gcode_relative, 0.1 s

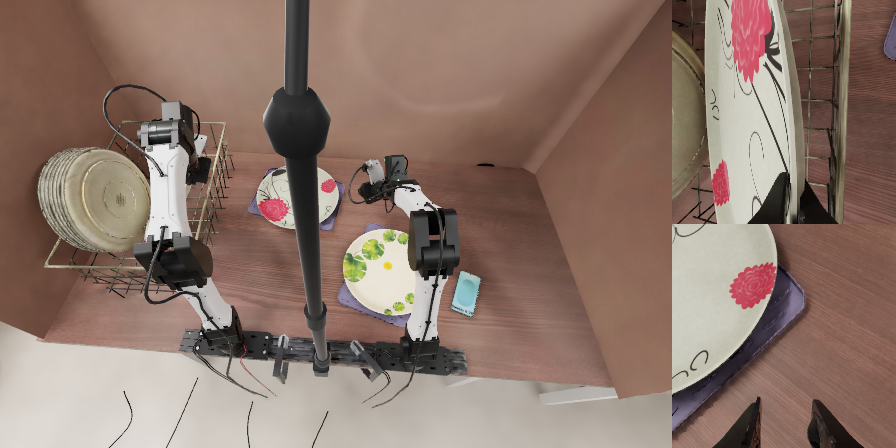R 515 -92 112, 51 49 -70, 58 -80 -15, 20. L 349 383 308, 29 31 -91, 9 -95 -30, 3. Camera -180 -30 964, 54 2 -84, 8 -100 2

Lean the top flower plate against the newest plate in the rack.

T1 G91 G1 X0.0 Y0.0 Z0.0 A0.0 B0.0 C0.0 S19.9
T2 G91 G1 X-0.1 Y0.8 Z-0.4 A-0.2 B0.0 C0.2 S0.0
